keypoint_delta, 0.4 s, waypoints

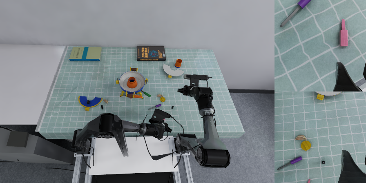R 309 724 457, 6 81 59, 100 -1 -8, 24. L 168 903 311, 23 86 45, 88 0 -47, 30. Camera 968, 1 85 52, 100 -2 0

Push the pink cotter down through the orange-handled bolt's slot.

R501499501499499502508498501 L502504499505500498498501502
